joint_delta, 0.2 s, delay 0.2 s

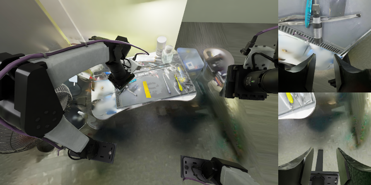R joints -5 71 67 -57 -3 -7, 268 -269 183, 48 1 -88, 4 -100 1, 45. L joints -15 104 76 -58 2 23, 300 176 69, 4 -5 -100, -62 -79 1, 35. Camera 54 -2 564, 42 13 -90, 15 -99 -8

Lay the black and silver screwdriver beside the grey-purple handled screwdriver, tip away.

L506488489504497502499
